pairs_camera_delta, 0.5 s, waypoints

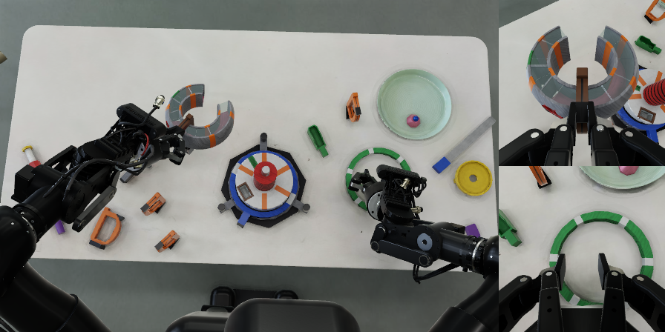R 296 24 1301, 8 -36 93, 97 25 1, 41. L -150 -67 1135, 40 -27 88, 81 55 -20, 13. Camera 1358, 0 -21 -98

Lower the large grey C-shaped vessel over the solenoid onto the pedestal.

R: position x=+51 y=-4 z=+6 rotation rx=-1.0 ry=+4.5 rz=+11.9 grip=-1 | L: position x=+47 y=+26 z=-31 rotation rx=+4.8 ry=+4.2 rz=+8.3 grip=-13
